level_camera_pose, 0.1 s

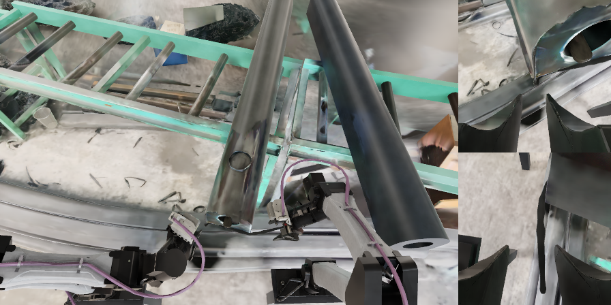R 159 776 227, -78 61 -14, -16 2 99, 50. L -80 746 219, 48 36 80, 86 1 -52, 26. Camera 1563, 2 83 55, 100 -3 0
R540694307422561486484502599050 L480686305548536580586501448026

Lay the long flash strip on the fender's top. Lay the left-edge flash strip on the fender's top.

R539693307419558486485502599052 L480686305548536580586501448027
